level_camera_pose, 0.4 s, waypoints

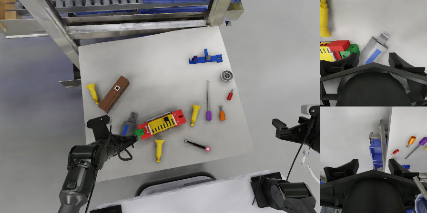R 392 601 123, -5 82 56, -100 0 -8, 69. L -128 696 76, 16 95 27, -95 23 -23, 59. Camera 750, 1 96 27, 100 -1 0
R598650281495582556400500492069 L468674269516595527405523477059

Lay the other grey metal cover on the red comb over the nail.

L468675269509596525403503524059
